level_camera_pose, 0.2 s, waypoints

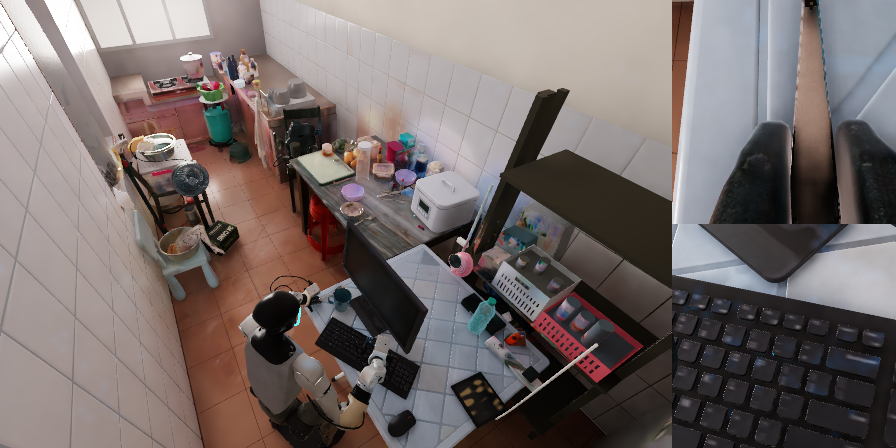R 161 1221 594, 16 59 79, 95 12 -28, 79. L -81 1325 884, 66 66 37, 47 3 -88, 13. Camera 1364, 0 68 73, 100 0 0
R540805398516559579595512472079 L480831471566566537547503412013

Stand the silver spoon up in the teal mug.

R540805398516559579595511472080 L476819471569561539540512409000
